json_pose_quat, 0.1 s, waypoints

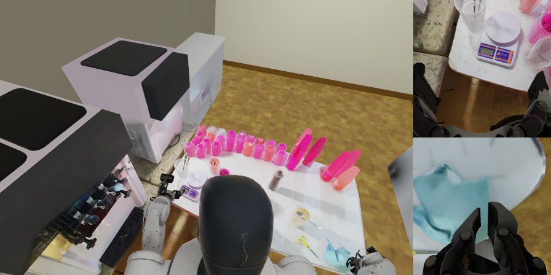R 137 -762 29, 17 -15 -97, -89 -45 -9, 9. L 455 247 271, 80 -12 -59, -16 -99 -1, 121. Camera -77 49 1285, 68 1 -73, 3 -100 1
{"right": {"position": [0.137, -0.762, 0.029], "rotation": [0.020, 0.845, -0.522, 0.114], "gripper": 0.009}, "left": {"position": [0.455, 0.247, 0.271], "rotation": [0.031, 0.888, -0.071, 0.453], "gripper": 0.121}}

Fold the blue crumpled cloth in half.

{"right": {"position": [0.138, -0.762, 0.032], "rotation": [0.023, 0.841, -0.528, 0.115], "gripper": 0.031}}
